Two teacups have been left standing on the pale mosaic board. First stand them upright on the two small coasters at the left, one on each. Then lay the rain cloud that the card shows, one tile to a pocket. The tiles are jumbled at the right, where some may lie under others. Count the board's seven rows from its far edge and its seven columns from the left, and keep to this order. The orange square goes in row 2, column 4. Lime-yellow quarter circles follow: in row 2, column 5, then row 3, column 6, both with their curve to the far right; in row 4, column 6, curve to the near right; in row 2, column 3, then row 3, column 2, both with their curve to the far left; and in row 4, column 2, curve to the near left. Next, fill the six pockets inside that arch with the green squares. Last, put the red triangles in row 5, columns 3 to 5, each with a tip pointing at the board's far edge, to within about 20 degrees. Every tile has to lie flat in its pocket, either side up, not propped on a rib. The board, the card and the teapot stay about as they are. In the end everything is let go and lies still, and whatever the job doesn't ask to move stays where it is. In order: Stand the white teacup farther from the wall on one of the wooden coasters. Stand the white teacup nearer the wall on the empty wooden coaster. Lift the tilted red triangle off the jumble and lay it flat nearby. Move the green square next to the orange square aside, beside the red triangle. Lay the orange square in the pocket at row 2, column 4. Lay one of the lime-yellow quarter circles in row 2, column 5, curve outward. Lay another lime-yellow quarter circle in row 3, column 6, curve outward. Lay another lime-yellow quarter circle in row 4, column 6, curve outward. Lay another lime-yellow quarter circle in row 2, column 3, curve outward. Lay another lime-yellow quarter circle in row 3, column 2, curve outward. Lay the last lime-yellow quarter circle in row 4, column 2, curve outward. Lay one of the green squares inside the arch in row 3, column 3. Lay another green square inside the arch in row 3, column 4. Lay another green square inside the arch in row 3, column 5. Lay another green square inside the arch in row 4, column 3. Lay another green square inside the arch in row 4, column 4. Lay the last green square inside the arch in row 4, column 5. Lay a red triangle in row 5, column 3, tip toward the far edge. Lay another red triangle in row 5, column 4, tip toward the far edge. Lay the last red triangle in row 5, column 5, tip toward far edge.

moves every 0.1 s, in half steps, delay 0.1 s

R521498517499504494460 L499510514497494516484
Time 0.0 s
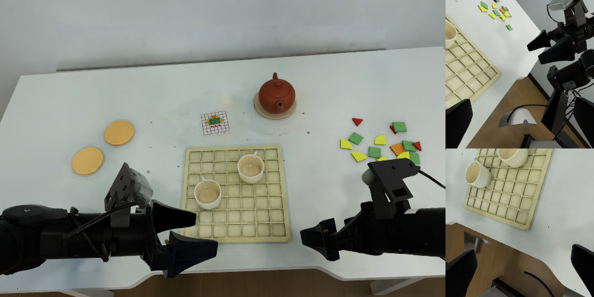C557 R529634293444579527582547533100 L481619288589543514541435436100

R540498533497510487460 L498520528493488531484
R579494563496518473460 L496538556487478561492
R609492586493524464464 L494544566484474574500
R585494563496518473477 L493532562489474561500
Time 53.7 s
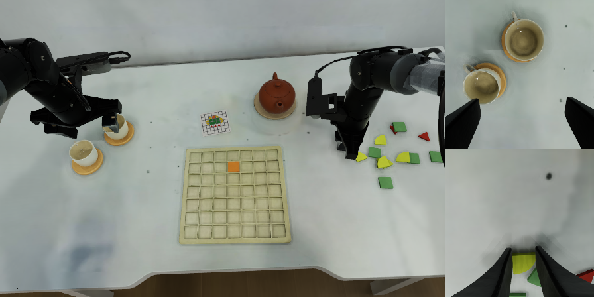C557 R552659350501600501519499598024 L421633347502598517600497508083

R496474497
R493446494498498500490
R444436486503494507490
R394434478509490516490
R349454470512486523490
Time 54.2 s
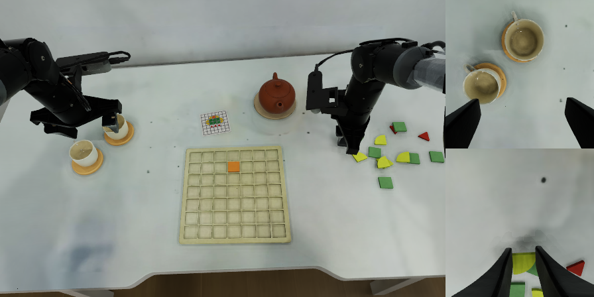C557 R549654350500600502518498598024 L421633347502598517600497508083

R326474462511484525490
R320486460511486527490
R322488463511486527490
R333488467511488527490
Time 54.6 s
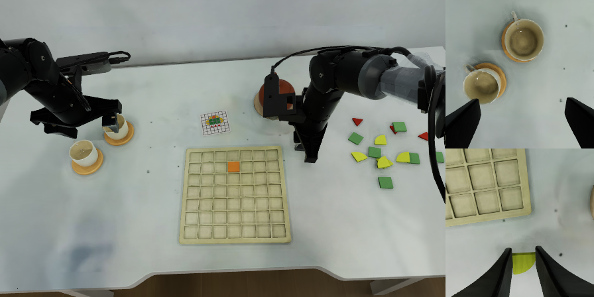C557 R523650345488599507508494599024 L421633347502598517600497508083

R345490470509490524490
R372504477508492522490
R397516483506492520490
R435522488503496513490
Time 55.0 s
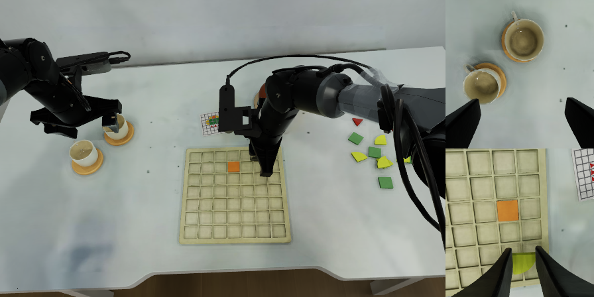C557 R500651340477597510502490599024 L421633347502598517600497508083

R464522495502498509490
R480510498
R486502499
R490498498
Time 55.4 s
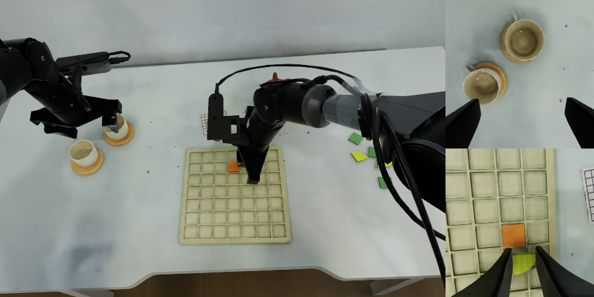C557 R495654339474596511502489599024 L421633347502598517600497508083

R493498496
R493496496
R493496496
R495498497
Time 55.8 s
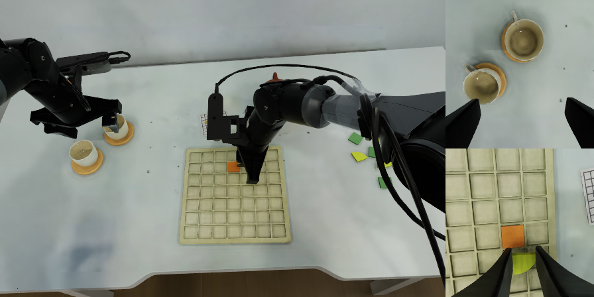C557 R495654339473596511502489599024 L421633347502598517600497508083

R496498497
R496498497
R498498498
hold
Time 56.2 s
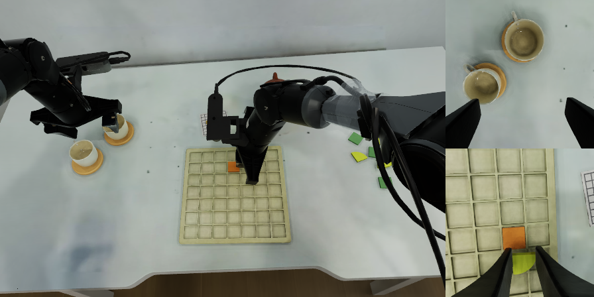C557 R494655339472595511502489599024 L421633347502598517600497508083

hold
hold
R498496500
R498496502
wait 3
R501510496496502497490
R504524491493502496490
R504522493493502496490
R504518493495502497490
R503512495
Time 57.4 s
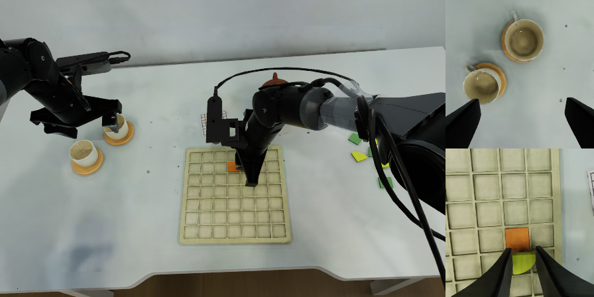C557 R494656338473596510501490600024 L421633347502598517600497508083

R503510496
R503508496
R501508496
R508508491495500495490
R515506485493498492490
